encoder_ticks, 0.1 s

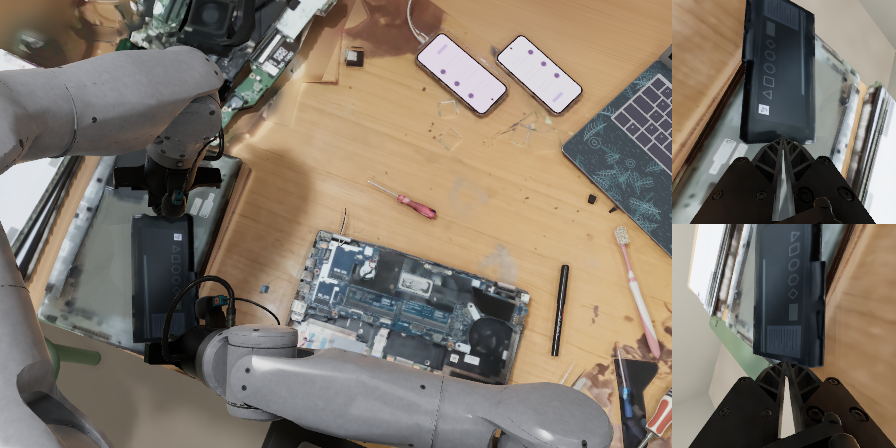R joints -51 -87 -10 -92 116 10 -46, 131 264 36, -5 60 -80, 37 -73 -57, 0. L joints -1 -45 51 -78 -3 -32 -63, 299 361 39, -41 15 -90, -45 82 35, 0. Camera 147 28 997, 23 9 -97, 36 -93 0
1463,1054,1929,996,3362,2160,1530,0,2039,1539,2630,1162,2016,1687,1333,0

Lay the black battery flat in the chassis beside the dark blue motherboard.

1489,1135,1946,941,3350,2234,1566,0,2039,1535,2620,1142,1957,1731,1315,0
